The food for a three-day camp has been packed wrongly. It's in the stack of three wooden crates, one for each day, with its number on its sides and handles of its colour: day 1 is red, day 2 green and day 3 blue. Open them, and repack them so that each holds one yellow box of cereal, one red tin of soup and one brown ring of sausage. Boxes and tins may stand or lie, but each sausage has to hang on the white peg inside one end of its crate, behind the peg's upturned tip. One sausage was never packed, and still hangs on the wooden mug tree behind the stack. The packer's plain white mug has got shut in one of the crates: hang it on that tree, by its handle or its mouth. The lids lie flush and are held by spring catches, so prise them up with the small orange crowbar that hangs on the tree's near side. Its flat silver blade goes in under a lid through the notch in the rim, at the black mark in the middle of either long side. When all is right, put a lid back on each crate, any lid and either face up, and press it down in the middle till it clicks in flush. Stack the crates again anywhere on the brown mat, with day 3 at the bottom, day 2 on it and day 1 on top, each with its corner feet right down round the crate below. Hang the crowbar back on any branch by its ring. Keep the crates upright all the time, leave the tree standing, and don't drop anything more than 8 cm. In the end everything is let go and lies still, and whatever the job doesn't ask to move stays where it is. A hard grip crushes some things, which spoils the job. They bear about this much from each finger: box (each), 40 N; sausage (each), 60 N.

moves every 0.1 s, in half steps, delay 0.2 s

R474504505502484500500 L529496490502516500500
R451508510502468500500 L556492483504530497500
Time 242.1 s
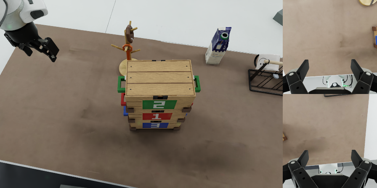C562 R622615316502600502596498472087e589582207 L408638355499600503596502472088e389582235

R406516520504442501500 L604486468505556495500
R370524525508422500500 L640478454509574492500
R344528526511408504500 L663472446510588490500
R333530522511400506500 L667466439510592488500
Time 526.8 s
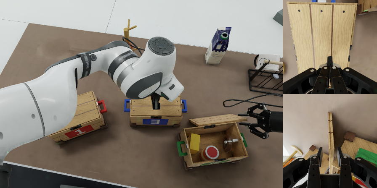C562 R593695319445576535510547413034e581582207 L505686334501600500500500400000e411592263

R498508500 L511516524
L510516522
L510518522
L511520524
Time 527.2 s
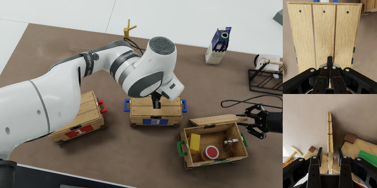C562 R592697320445576535510548413034e582582208 L506688335500600499500499400000e412593265

L511522524
L511522524
L513520524504504499500
L513518524504504499500
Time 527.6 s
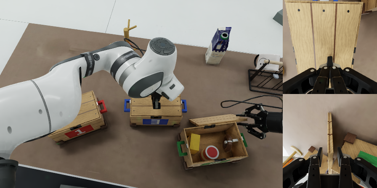C562 R592697320445576535511548413034e582582208 L506689335500600498500498400000e412594265

L513516524504504499500
L510514522504504499500
L510514522504504499500
L510514522504504499500
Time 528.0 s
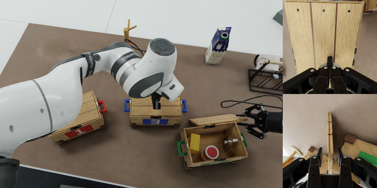C562 R592697320445576535511548413034e582582208 L506690335500600498500498400000e413594266

L510514522504504499500
L510512520
L509510515
L508506511
L507506507
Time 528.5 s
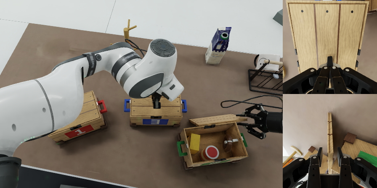C562 R592697320445576535511548413034e582582208 L506691337500600500499500400000e413594266

L505506503
L504506499
L502506498
L502506498
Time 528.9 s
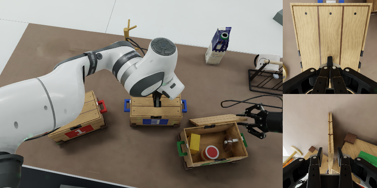C562 R592696320445576535511548413034e582582208 L507691338500600501498501400000e414595267

L502506498
L502506498
L502506498
L502506498
L502506498
L502506498
R498500498500500500466 L502480498
R498500498500500500466 L502452498
R498500498500500500468 L499434496
R498500498500500500486 L497420494
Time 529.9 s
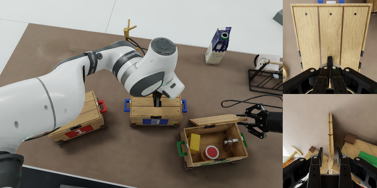C562 R592696320445576535511548413022e582582208 L507690338500600500498501400000e414595267

R498500498500500500489 L493432493
R498500498500500500489 L490450490
R498500498500500500489 L487466486
L487474484
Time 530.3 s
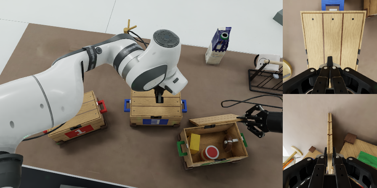C562 R592696320445576535511548413011e582582208 L509684339501600501498501400000e414595268

R497484505 L487476484
R496468513 L487476486
R495430517 L489478488
R498398521 L492486489
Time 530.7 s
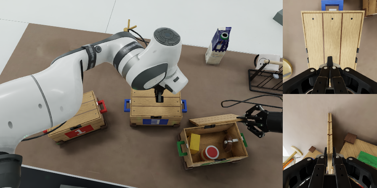C562 R592696320445576535511548413011e581582208 L508682339500600500498500400000e414595267

R499372516 L497494493
R502362508 L498504492
R489376463495502497490 L499510494
R473394426494504499490 L499510494
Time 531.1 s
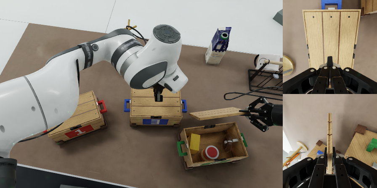C562 R590682323443574537510551414011e576582204 L507679338499600501498501400000e413594266

R460416390494504499490 L502506498
R450432367496506499490
R448454368498508498490 L504500501
R447470376498510500490e402560364 L503498504
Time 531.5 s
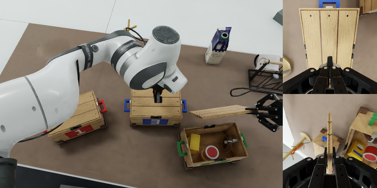C562 R586665315441573536511551414011e564584193 L507680337499600499498499400000e413594266

R463502416500510500490e438546402
R478528449498510502490
R492532479498508502490
R501526496496508503490
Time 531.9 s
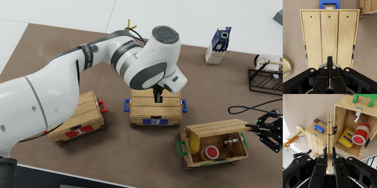C562 R578660299442573536511551415011e551590178 L507680338500600500498500400000e413594266

R507514507498506502490
R506506509
R506504511
R506504511
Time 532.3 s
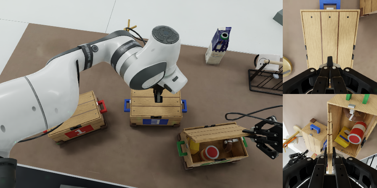C562 R577663296442573536509550414011e549592175 L507680338500600500498500400000e413594266

R504504509
R501504506
R499502504
hold
